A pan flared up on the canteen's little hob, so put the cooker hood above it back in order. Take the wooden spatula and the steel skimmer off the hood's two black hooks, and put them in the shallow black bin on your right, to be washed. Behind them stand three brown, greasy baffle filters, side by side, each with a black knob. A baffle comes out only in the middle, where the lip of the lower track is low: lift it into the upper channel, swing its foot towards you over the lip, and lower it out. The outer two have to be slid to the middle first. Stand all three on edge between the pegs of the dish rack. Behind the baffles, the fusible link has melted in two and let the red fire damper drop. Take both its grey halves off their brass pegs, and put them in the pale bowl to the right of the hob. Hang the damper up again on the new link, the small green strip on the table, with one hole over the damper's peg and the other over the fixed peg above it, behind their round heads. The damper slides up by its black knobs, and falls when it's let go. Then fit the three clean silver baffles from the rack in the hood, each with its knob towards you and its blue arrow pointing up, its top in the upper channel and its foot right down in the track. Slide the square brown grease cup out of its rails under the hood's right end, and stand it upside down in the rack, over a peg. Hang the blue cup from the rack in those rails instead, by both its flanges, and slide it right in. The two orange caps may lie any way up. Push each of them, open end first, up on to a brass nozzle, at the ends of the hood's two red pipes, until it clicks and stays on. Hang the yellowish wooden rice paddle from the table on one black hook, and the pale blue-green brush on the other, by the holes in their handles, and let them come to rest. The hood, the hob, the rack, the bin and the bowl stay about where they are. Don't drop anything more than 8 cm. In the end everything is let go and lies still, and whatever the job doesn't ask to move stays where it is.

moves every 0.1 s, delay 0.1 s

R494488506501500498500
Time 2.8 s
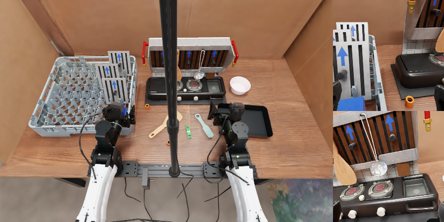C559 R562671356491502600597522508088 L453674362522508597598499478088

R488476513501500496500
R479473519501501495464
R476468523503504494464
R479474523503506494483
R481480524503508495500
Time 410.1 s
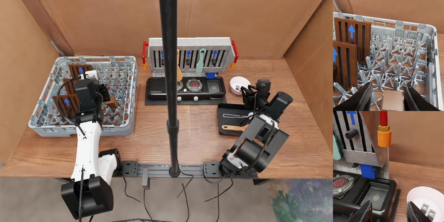C559 R593670377474519595596501527030 L425659376483543589598500519030

hold
hold
hold
hold
hold
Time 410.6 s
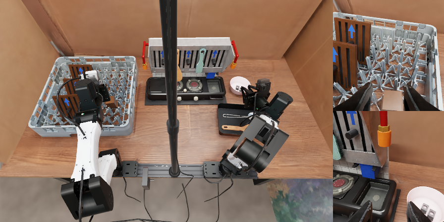C559 R593670377474519595596501527030 L425659376483543589598500519030

hold
hold
hold
hold
hold
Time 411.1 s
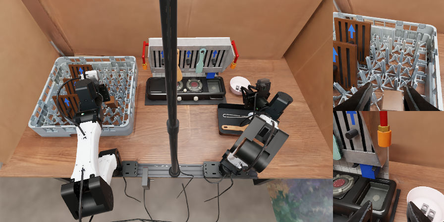C559 R593670377474519595596501527030 L425659376483543589598500519030

done
